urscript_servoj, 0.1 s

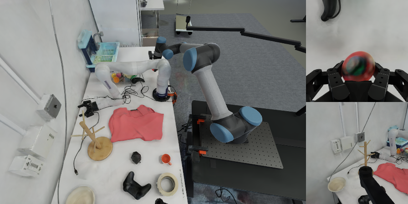R joints -247 -30 57 -120 -80 -73, 486 -695 73, 18 2 -98, 11 -99 0, 50. Camera 538 414 1010, -2 -61 -80, -100 3 0
servoj([-4.3120, -0.5244, 0.9956, -2.0945, -1.3974, -1.2806])
rq_move(106)

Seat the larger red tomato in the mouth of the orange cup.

servoj([-4.3173, -0.5503, 1.0261, -2.1013, -1.3996, -1.2604])
rq_move(223)
